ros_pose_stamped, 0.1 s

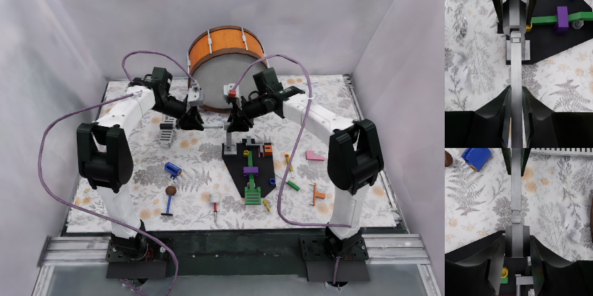R 378 13 159, 2 86 -51, 100 -2 0, 28. L 377 108 159, -3 -85 -52, -100 2 3, 12. Camera -126 23 853, 51 2 -86, 0 -100 -2
right_pose: {position: {x: 0.3781, y: 0.0129, z: 0.1586}, orientation: {x: -0.620, y: -0.608, z: -0.355, w: 0.347}}
right_gripper: {position: 0.0283}
left_pose: {position: {x: 0.3775, y: 0.1081, z: 0.1586}, orientation: {x: 0.616, y: -0.617, z: 0.334, w: 0.357}}
left_gripper: {position: 0.0123}

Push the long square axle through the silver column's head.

right_pose: {position: {x: 0.3783, y: 0.0129, z: 0.1585}, orientation: {x: -0.619, y: -0.609, z: -0.355, w: 0.347}}
right_gripper: {position: 0.0000}
left_pose: {position: {x: 0.3785, y: 0.1079, z: 0.1535}, orientation: {x: 0.619, y: -0.616, z: 0.330, w: 0.360}}
left_gripper: {position: 0.0000}
